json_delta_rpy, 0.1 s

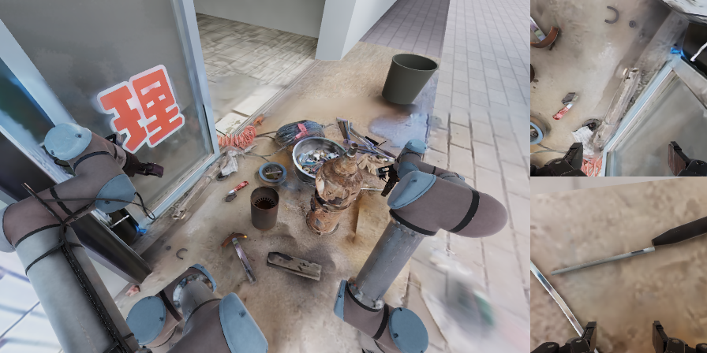R 626 -579 77, -1 0 -100, -81 59 1, 60. L 383 449 419, 49 -1 -87, 0 100 -1, 87. Camera -100 52 981, 66 0 -75, 3 -100 3

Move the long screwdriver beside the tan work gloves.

{"right": {"position": {"x": -12.8, "y": -4.5, "z": 0.0}, "rotation": {"roll": 0.0, "pitch": 0.1, "yaw": -6.6}, "grip": 0.69}}
